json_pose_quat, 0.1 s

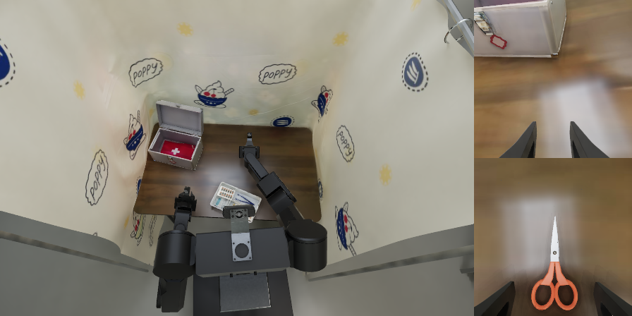R 602 -97 36, 47 -6 -88, -10 -99 1, 66. L 353 240 96, 85 -2 -53, -14 -97 -18, 29. Camera -112 20 1296, 48 -3 -88, -7 -100 0
{"right": {"position": [0.602, -0.097, 0.036], "rotation": [0.018, 0.969, -0.049, 0.243], "gripper": 0.066}, "left": {"position": [0.353, 0.240, 0.096], "rotation": [0.046, -0.867, 0.108, -0.484], "gripper": 0.029}}

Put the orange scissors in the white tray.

{"right": {"position": [0.592, -0.096, 0.016], "rotation": [0.014, 0.972, -0.047, 0.229]}, "left": {"gripper": 0.030}}
